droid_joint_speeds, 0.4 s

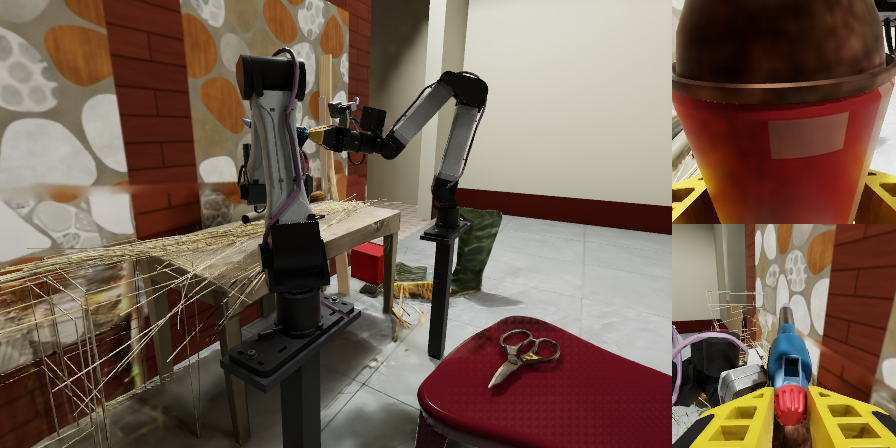R joints 23 78 29 60 -37 2, 305 -92 278, 48 86 16, 87 -50 7, 19. L joints -36 116 51 60 44 2, 325 -47 152, 17 -98 -6, -99 -17 2, 65. Camera -296 668 288, 55 -80 -25, -82 -57 0

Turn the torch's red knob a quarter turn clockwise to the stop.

[0.00, -0.01, 0.00, -0.01, 0.02, 0.15, 0.39, 0.01, 0.00, -0.01, 0.01, 0.01, 0.00, 0.74]
